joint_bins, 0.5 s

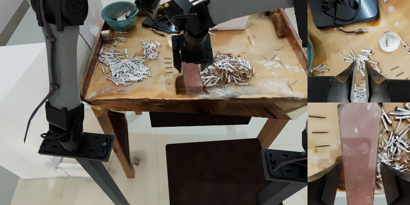R joints 49 115 82 -36 17 36, 305 -4 41, 45 8 -89, 17 -99 0, 69. L joints -18 118 102 -36 5 12, 489 145 125, 54 -27 -79, -51 -86 -5, 15. Camera -253 2 559, 60 15 -79, 14 -99 -8

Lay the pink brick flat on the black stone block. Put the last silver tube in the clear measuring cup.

128 121 141 107 128 128 206 128 128 127 129 128 128 48
